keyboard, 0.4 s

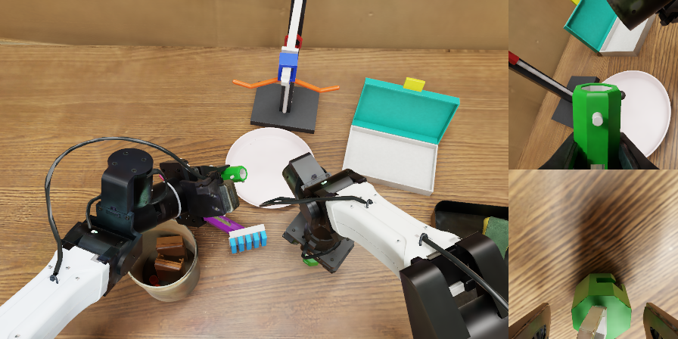R 121 835 261, -1 100 0, 77 1 -64, 61. L -39 680 336, 73 38 57, 26 61 -75, 24. Camera 867, 1 89 46, 100 -1 0

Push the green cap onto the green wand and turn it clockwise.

R> f9 L> x24
